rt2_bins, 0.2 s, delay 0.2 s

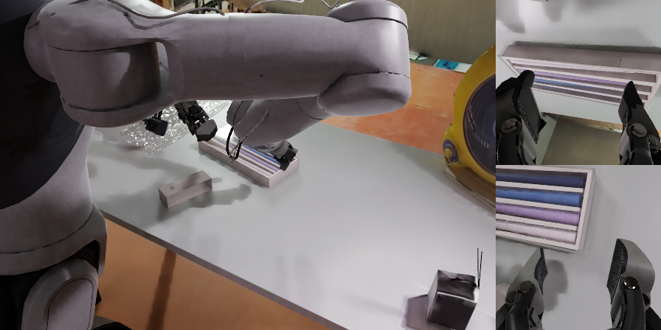R 453 -188 118, 64 21 -74, 5 -97 -23, 61. L 425 37 109, 19 -34 -92, 28 92 -28, 73. Camera -254 -623 665, 66 49 -57, 60 -80 0

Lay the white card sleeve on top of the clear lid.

0 128 128 128 129 128 128 128 107 121 127 142 124 127 103
